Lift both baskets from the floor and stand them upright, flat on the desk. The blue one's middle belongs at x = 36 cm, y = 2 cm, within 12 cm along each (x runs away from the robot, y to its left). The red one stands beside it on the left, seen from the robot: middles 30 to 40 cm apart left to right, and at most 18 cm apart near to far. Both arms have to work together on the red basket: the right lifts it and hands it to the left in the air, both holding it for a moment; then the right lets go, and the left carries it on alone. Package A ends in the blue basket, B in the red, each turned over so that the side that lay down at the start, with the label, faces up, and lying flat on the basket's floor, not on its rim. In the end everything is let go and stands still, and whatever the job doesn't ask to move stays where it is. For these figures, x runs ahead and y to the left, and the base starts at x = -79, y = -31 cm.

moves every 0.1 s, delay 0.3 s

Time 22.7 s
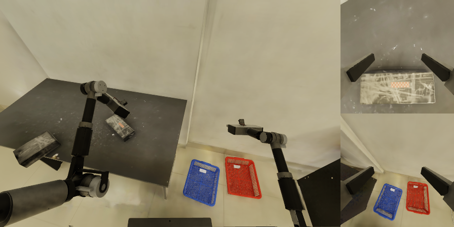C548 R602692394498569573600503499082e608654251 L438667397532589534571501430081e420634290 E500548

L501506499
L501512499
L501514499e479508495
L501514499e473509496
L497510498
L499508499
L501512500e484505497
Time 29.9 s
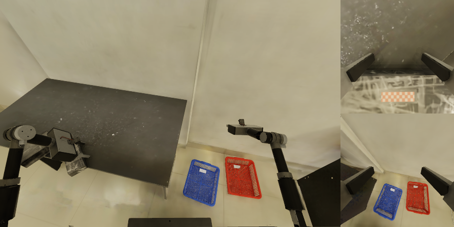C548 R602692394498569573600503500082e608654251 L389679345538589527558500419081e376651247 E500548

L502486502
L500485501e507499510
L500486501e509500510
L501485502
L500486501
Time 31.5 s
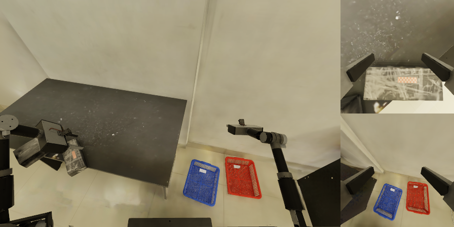C548 R602692394498569573600503500082e608654251 L379667352543584534564499423081e375649255 E500548

L428482517515485487500e487493506
L432479513515486488500e488493506
L440480508514487491500e490494505
L453483505512489493500e494496503
L472490501507493496500e496497502
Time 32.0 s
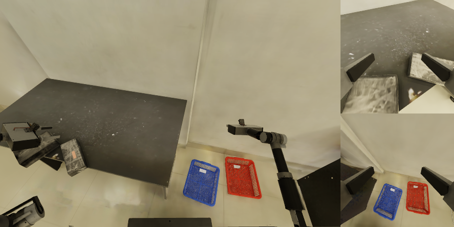C548 R602692394498569573600503500082e608654251 L343659362549559564580499440081e369646257 E500548

L489497500502497499500e499499501
L498499500
hold
hold
hold
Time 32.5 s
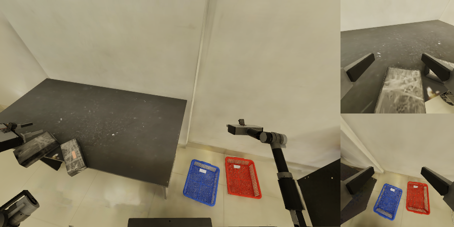C548 R602692394498569573600503500082e608654251 L330655363544548576586500450081e367644258 E500548

R501504501e500500500
R503514502500502501500e499500501
R506528502499504502500e497500501
R509542501498505502500e496500502
R510554498497507503500e495500503
R509563493497508503500e494500503
R509570488497508503500e493500502
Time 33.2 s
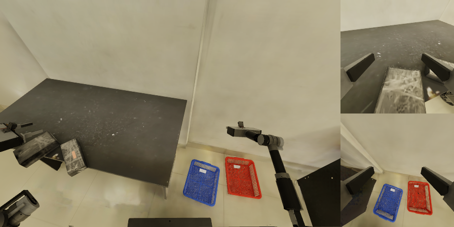C548 R604704395501569572600505494082e607654252 L330655363544548576586500450081e367644258 E500548

R507575480496507503500e493500503
R504576473496507502500e493500503
R502575466496507502500e492500503
R499572460496507502500e492500503
R496566456497506502500e493499503
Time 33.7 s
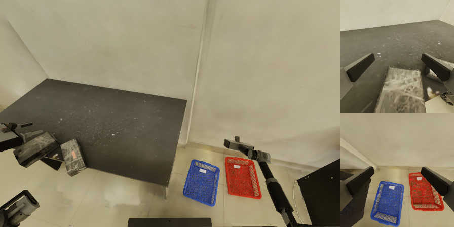C548 R610742387508573568597509479082e603654253 L330655363544548576586500450081e367644258 E500548

R493559454497504502500e493499502
R492551454497504502500e494499503
R491541458497503502500e495499502
R492531464498502501500e496500501
R494521473498501500500e495499501
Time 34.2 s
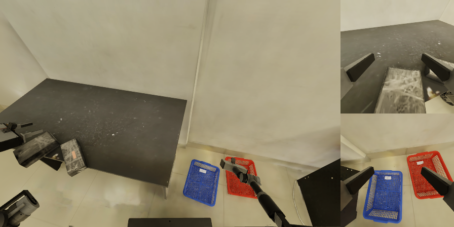C548 R608776364512577563594511468082e600653254 L330655363544548576586500450081e367644258 E500548

R495512484e497500501
R498504494e499500500
hold
hold
hold
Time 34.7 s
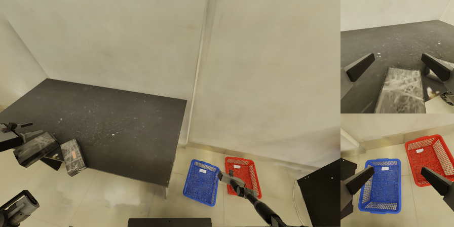C548 R605786352513579560593511466082e598653256 L330655363544548576586500450081e367644258 E500548

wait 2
R500506500500501501476
R500512500500501501476
R500512502500499499494
R501512503
R500515500
R500515500
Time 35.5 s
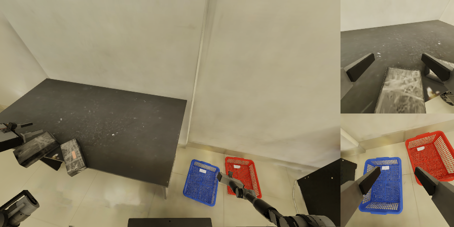C548 R605789353513578561593512465059e598652263 L329654363544548576586501450081e367645258 E500548

R500511501
R500511500 L500497500
R500512502 L500495500
R500515501 L500496500
R500515500 L500497500
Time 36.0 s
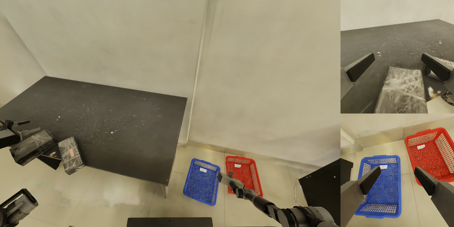C547 R608784352514579560593512464058e600645267 L332643366545548576586501449081e368638262 E500548

R500515500 L500497500
R500515500 L500495500
R500512500 L500495500
R500512500 L500495500
R500514500 L500494500
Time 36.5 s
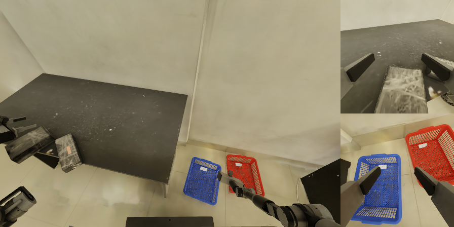C548 R608788351513579561593512466058e602648267 L332641360543548577587501451081e368641258 E500548

R500515500 L500495500
R500515499 L500495500
R500515500 L500495500
R500515500 L500495499
R500511500 L500495499
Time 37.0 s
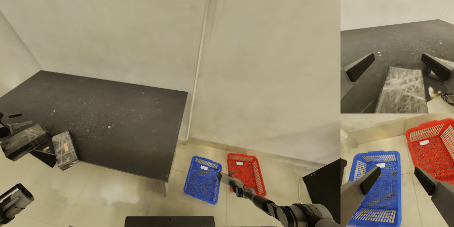C548 R604785347513579560593512465058e596645263 L328631359544548576586501449081e360636259 E500548

R500511500 L500495500
R501514500 L501494500
R501516500 L500495500
R500515500 L500496500
R500514500 L500495500
